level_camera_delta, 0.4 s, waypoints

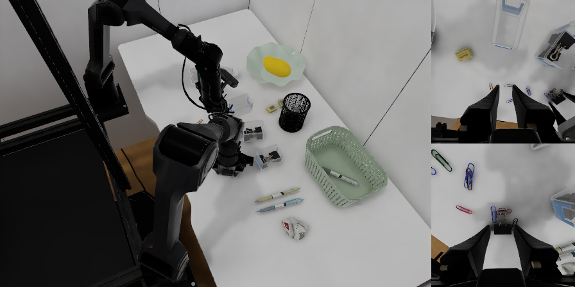R 29 865 465, 0 100 -1, 99 0 -14, 46. L -12 812 644, 4 100 0, 60 -2 -80, 24. Camera 883, -1 84 54, 100 1 0

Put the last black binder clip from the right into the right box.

R500500500500500500475 L449514513499478506499
